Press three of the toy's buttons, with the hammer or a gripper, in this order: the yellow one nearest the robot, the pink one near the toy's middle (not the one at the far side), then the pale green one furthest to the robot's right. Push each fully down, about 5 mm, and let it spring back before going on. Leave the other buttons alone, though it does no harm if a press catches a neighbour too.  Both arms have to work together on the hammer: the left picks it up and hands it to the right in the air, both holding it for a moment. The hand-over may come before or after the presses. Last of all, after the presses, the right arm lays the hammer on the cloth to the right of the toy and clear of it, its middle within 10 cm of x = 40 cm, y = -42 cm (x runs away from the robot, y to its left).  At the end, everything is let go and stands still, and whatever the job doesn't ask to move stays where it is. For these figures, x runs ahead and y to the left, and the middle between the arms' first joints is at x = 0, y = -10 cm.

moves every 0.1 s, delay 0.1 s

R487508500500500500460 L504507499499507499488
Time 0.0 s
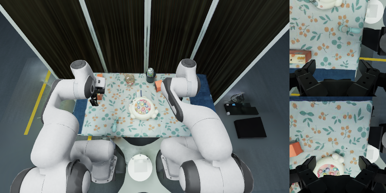C561 R559721369500600500503500400085e562635251 L432719364500600498506498400085e437635247

R474516500500500500460 L507513499497514497488
R472518500500500500460 L508515498497515497491
R465525499500501500460 L510521498496518496500
R462528499499501501460 L511524497496520495500
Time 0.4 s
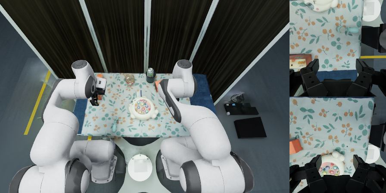C561 R554723369501600500505500400059e562634252 L433721364501600496495496400073e436634248

R467525499499502501460 L510522498497518495500
R465527499499502501460 L510523498497519495500
R463529500500502501464 L511524498497520495500
R468525500500502501473 L510521498497517495500
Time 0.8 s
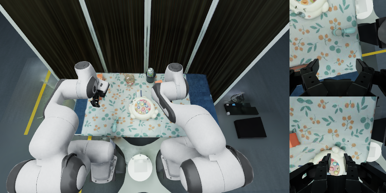C561 R544729369501600500505500400022e562633255 L436726363503600492477493403073e434633252

R466528499499501501482 L511523498497519495500
R464529499499502501491 L512524498497521494500
R468526499 L511522498497518495500
R466528499 L511523498497518495500
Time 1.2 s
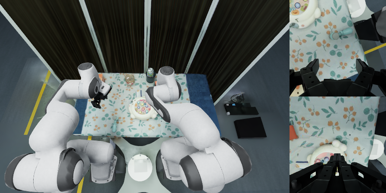C561 R536735369501600501505501400001e562631259 L438730363504599488461491408073e432631256

R464530499 L512524498497520494500
R469526499 L510521498497517495500
R467529499 L511523497497518494500
R464531499 L512524497496520494500
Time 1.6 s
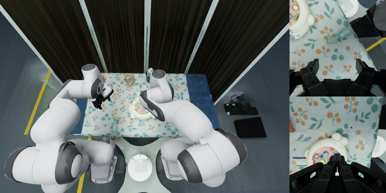C561 R525742369501600501505501400001e560629266 L441736362505599484443489419073e430630261

R469527499 L511522498497517494500
R467530499 L511523498497518494500
R464532500 L512525498496520494500
R468528501 L511521498497517494500
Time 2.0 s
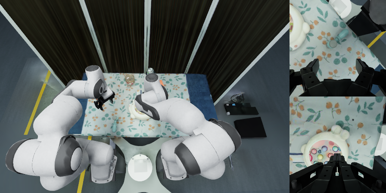C561 R517749369501600501505501400001e557628274 L443741362505598479428489431073e429628267

R466531501 L511523498496518494500
R465534501 L512524498496520494500
R470530502 L510521499497517494500
R473532501 L511523499496519494500
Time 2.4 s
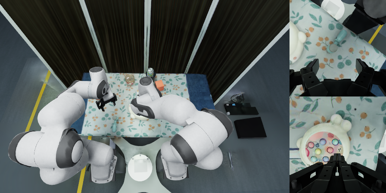C561 R509757369501600501505501400001e554627283 L445747361504597475416489446073e430627273

R475534502 L512525499496521493500
R481531503 L512528499495524493500
R486528503 L513530500495526493500
R491520503 L510523501496518495500
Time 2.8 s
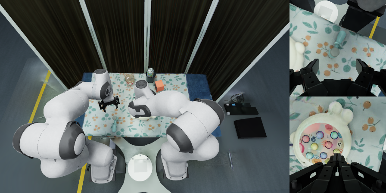C561 R502765368500600500504500400001e551627292 L448753360502596471406492467073e431627279

R495512503 L509521502496517495500
R497507503 L507519503496516495500
R498504503 L507518503496516495500
R499503502 L506514503497511496500
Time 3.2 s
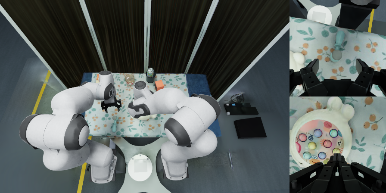C561 R501768369500600499504499400001e550628297 L450759359499594467401494485073e433627286

R499504502 L505514503497510496500
R499504502 L505513503498509496500
R499503501 L504513503498509496500
R500502501 L504513502498509496500
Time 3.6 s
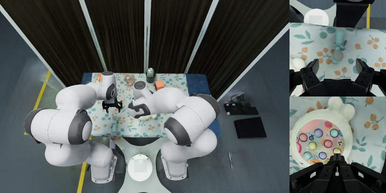C561 R501769369500600500503500400001e550628298 L451762359497593464400496496073e435627291

L504513502498510496500
L504512502498509496500
L504509502498506497500
L503507502499503498500
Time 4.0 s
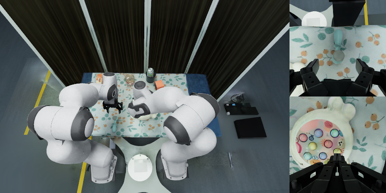C561 R501769369500600499503499400001e549628299 L451765359496593463400498505073e436627294

L503505502
L503504502
L503503502
L503503502
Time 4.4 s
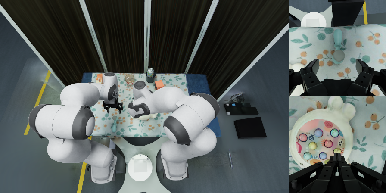C561 R501769369500600499503499400001e549628299 L451766359496593463400498506073e436628295

L502503502
L502502501
hold
hold
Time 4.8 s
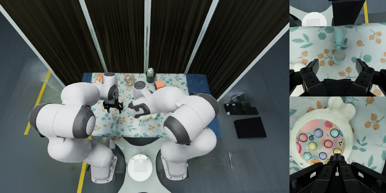C561 R501769369500600499503499400001e549628299 L452766360497593463400499507073e436628296

hold
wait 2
R498511500
R496520499
R496522499
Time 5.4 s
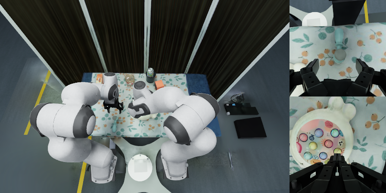C561 R501769370500600500504500400001e549628299 L452766360497593463400499507073e437628296

R497526498
R498526498
R499522499
R500520499
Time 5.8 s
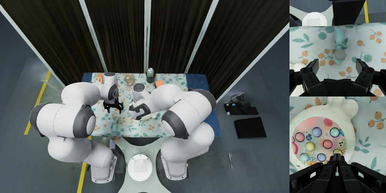C561 R500775369501600500504500400001e548630305 L452766360497593463400499507073e437628296

R500518500
R500514501
R500513501
R501512501
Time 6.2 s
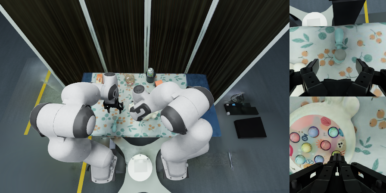C561 R499779369501600500504500400001e547631309 L452766360497593463400499507073e437628296

R501512502
R502512502
R501512502
R501512502
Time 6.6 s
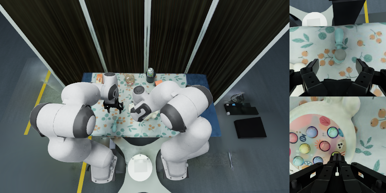C561 R499781369500600500504500400001e547631311 L452766360497593463400499507073e437628296

R501510502
R501509502
R501507502
R501507502
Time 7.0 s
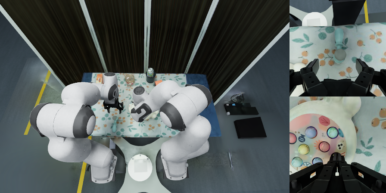C561 R499782369500600500504500400001e547632312 L452766360497593463400500507073e437628296

R501507502
R501507502
R501507502
R501507502
R501491502
R501475502
R510474513
R518477520
R523485523
R521493518
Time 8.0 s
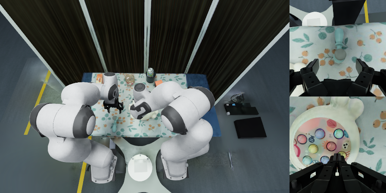C561 R501776373500600502503502400001e548630308 L452766360497593463400500507073e436628296

R514504510
R507511503498498501499
R502512499497498501499
R500514499498498501499
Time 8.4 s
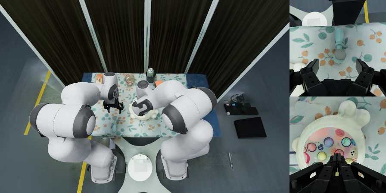C561 R505776376501600502502502400001e549630309 L452766360497593463400500507073e436628296

R500515500
R501513501
R501513502
R502513502
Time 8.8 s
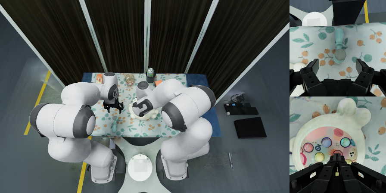C561 R505778376500600501503501400001e549631311 L452766360497593463400500507073e436628296

R501513502
R501513502
R500513502
R500512502
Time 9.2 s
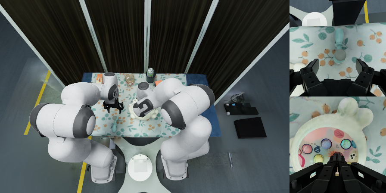C561 R506780376500600501504501400001e549632313 L452766360497593463400500507073e436628296

R500510502
R500508502
R500507502
R500506502
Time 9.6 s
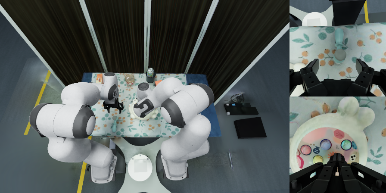C561 R506782376500600501504501400001e549632315 L452766360497593463400500507073e436628296

R500506501
R500506501
R500506501
R500506501
R500490501
R500475501
R512474494
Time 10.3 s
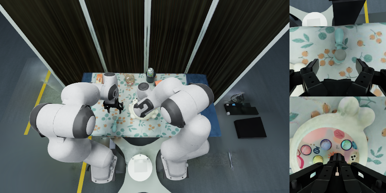C561 R506781376500600501504501400001e549632314 L452766360497593463400500507073e436628296

R521476487
R528483480
R527490479
R521500482
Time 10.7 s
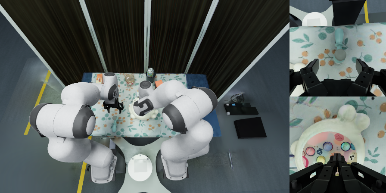C561 R509776376499600501503501400001e550630308 L452766360497593463400500507073e436628296

R513506487
R508507491
R505509495
R504511497
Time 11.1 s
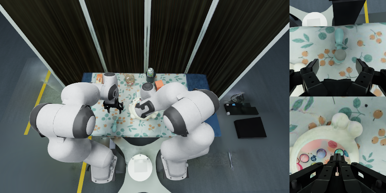C561 R512777372500600500503500400001e550629306 L452766360497593463400500507073e436628296

R503510498
R504511498
R504511498
R504511498
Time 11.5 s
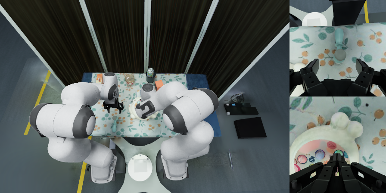C561 R512779372500600500504500400001e550630308 L452766360497593463400500507073e436628296

R504511498
R503511499
R504511499
R504509499
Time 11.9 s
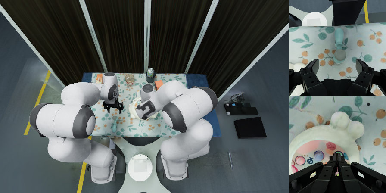C561 R512781372500600501504501400001e550631310 L452766360497593463400500507073e436628296

R504507499
R504506499
R504506499
R504506499
R504506499
R504506499
R504506499
R504491499 L498512498
R504476499 L497524495
R504471499 L496528496500501500500
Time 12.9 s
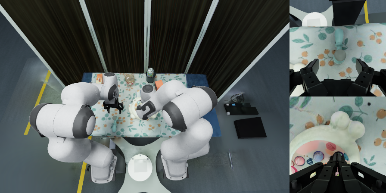C561 R512782372500600501504501400001e550631310 L452767359497593462400500507073e437628296

R502468497500502505499 L496538497
R501471495500503510499 L497542498
R501478492500502510499 L498538500501502499500
R502483487500502512499 L499536500501503499500
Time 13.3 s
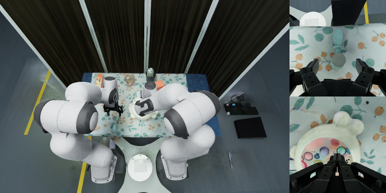C561 R512774374494600501499501400001e551629303 L450775356496592462400498506073e438629301

R501486485500503512499 L500532502501503498500
R500487485500503512499 L501529502501502498500
R499488484501503513499 L501525503501502498500
R497489484501503514499 L501522503502502499500
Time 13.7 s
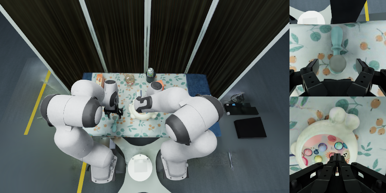C561 R511771372482598502494501400001e552628297 L450782355496592461400499506073e441630307

R497490484501503514499 L502519504502502499500
R499492487501501510499 L502514504502502498500
R498493487501501509499 L503511504502503498500
R496494487501502510499 L503509505502503498500
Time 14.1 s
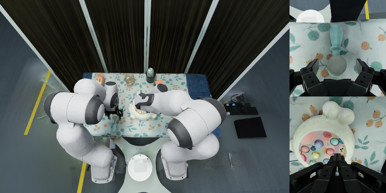C561 R510770370472596503490500401001e553627294 L449785355496592461400499506073e442631310

R495494485501502512499 L503508505502502498500
R495494485502502511499 L503508505
R497495488501501508499 L503508504
R498494490501499506499 L502507503
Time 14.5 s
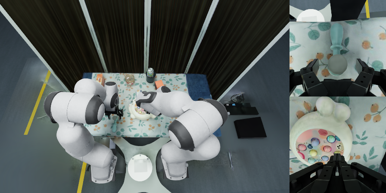C561 R509770368464593505486500401001e554627293 L450786355497592462400499507073e442632310

R498494492501499504499 L500506502
R498495493501499504499 L500503501
R498495493501498504499
R498495493501498504499
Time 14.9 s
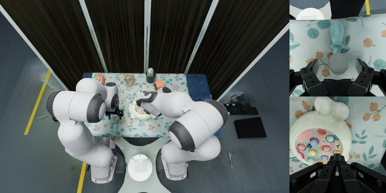C561 R509769367463593505485500401001e554627292 L450788355497593463400500508073e443632312

R499496494500499503499 L500498501
R499496495 L500498501
R500498497 L500498501
L501498501
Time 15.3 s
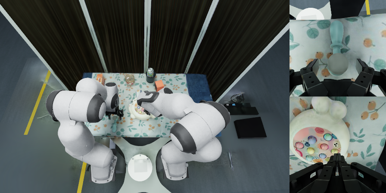C561 R509768366460591505486500401001e555627290 L450788355497593463400500508073e443632312

L501498501
L501498501
hold
hold
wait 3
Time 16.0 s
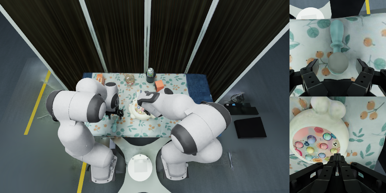C561 R509768365460591505486500401001e555627289 L450787356497593463400500508073e443632312

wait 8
R499500502
R499499502
R499499502
R499499502
hold
hold
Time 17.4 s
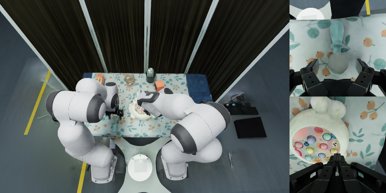C561 R508768365459591505486500401001e555627290 L450787356497593463400500508073e443632312

hold
hold
R501500500500500500540 L500500500500500501460
R501500500500500500540 L500500500500500501460
R501500500500500500540 L500500500500500501460
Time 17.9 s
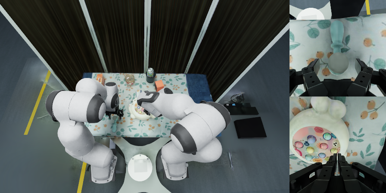C561 R508768365459591505486500401008e555627290 L450787356497593463400500508065e443632312

R501500500500500500540 L500500500500500501460
R501500500500500500540 L499500501500500501460
R501500500500500500540 L499500501500500501460
R501500500500500500540 L499500501500501500466
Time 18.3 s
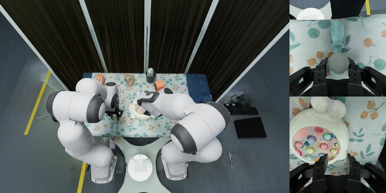C561 R508768365459591505486500401043e555627290 L450787356497593463400500508034e443632312

R500500500500500500538 L499500501500501500466
R500500500500500500529 L504487506500496501466
R500500500500500500521 L509474511499490501490
R500500500500500500512 L514471516500483501490
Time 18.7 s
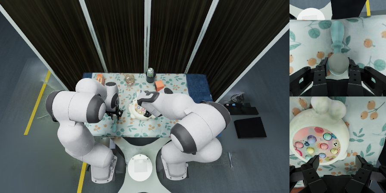C561 R508768365459591505486500401073e555627290 L450787356497593462400500507034e443632311

L517472521500477500490
L519478520500474500490
L519484518500472499490
L519489517499472500490
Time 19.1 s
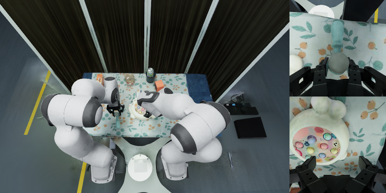C561 R508768365459591505486500401085e555627290 L455778361504593463401498484034e441630307

L520491516499471500490
L521492515499471500490
L523492515499471500490
L524492513499471500490
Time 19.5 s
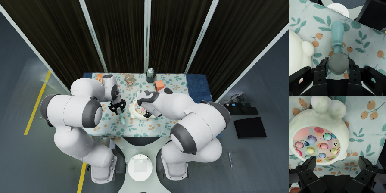C561 R508768365459591505486500401085e555627290 L461775365513593465410497457034e441630306

L525493512500471500490
L526493511500471500490
L526493511501471500490
L527494511502471500490
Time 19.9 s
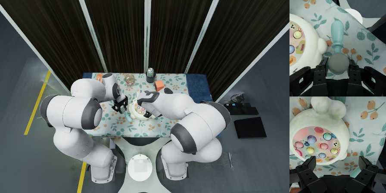C561 R508768365459591505486500401085e555627290 L468773367522592468426494433034e441630305

L527495510502471500490
L527495507502471501490
L527495505502470501490
L526493502503471501490
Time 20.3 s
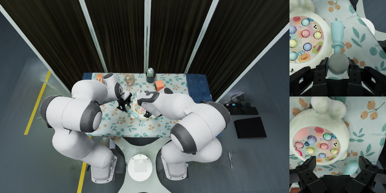C561 R508768365459591505486500401085e555627290 L477770369530592474447493415034e441629303

L523493501503474501490
L518493500503478501490
L513493499503482501490
L509494499503485501490
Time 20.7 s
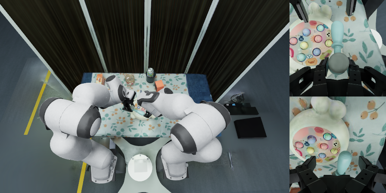C561 R508768365459591505486500401085e555627290 L485768369534592481469492405034e441628299

L506494499503487501490
L505495499503489501490
L504496500503489500490
L504496500503490500490
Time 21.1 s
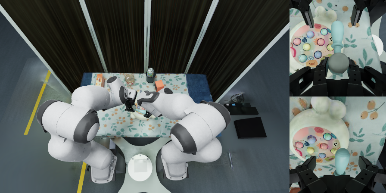C561 R508768365459591505486500401085e555627290 L488765368535593485479492403034e441628295

L504496500503490500490
L502498501503492500490
L500499501503494500490
L498501502503496500490
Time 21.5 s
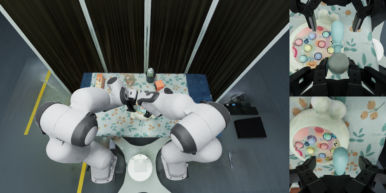C561 R508768365459591505486500401085e555627290 L490764367536593487486492401034e440627293

L498502503503497500490
L498502503503497500490
L498502503503497500490
L498502502502498500490
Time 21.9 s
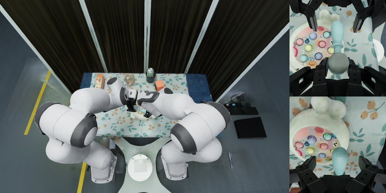C561 R508768365459591505486500401085e555627290 L490764368536593488488492401034e440627293

L498501501
hold
hold
hold
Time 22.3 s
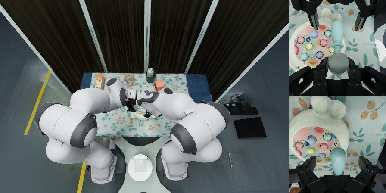C561 R508768365459591505486500401085e555627290 L490764368536593490489494401034e440627292

hold
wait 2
R500500500500500500460
R500500500500500500460
R500500500500500500460
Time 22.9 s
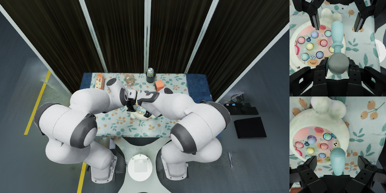C561 R508768365459591505486500401077e555627290 L490764368536593490489494401034e440627292

R500500500500500500460
R500500500500500500460
R500499500500500500460
R500499500500500500460
